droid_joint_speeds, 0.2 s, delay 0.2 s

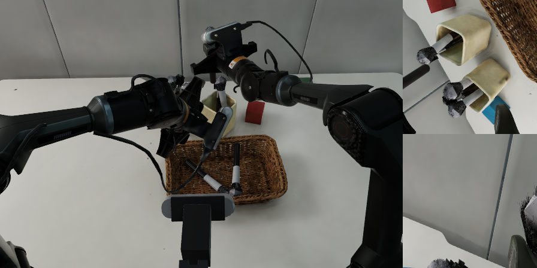R joints 30 110 -76 15 -19 -20, 522 -45 290, 89 40 -21, 42 -90 6, 18. L joints -57 93 -74 33 49 48, 299 12 261, 58 -19 -79, -66 47 -59, 39. Camera -240 -1 834, 66 -2 -75, -3 -100 0

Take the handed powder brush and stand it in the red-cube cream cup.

[-0.01, 0.21, 0.15, -0.17, -0.35, 0.18, 1.00, 0.10, 0.03, 0.00, -0.20, 0.01, -0.49, 0.61]
